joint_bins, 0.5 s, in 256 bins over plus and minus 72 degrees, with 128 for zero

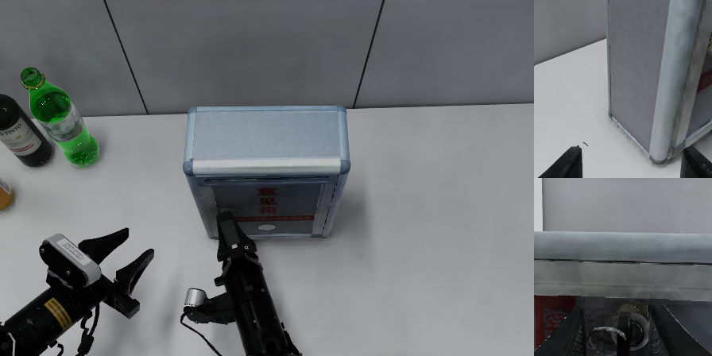R joints 56 130 -66 42 -62 -112, 411 55 136, 95 31 -9, 8 2 100, 27. L joints 1 98 -32 51 -50 -23, 377 187 148, 73 -57 -37, -61 -79 0, 44. Camera 150 -12 861, 42 1 -91, -1 -100 -1

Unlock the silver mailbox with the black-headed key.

128 128 128 128 128 127 38 128 128 128 128 128 128 115
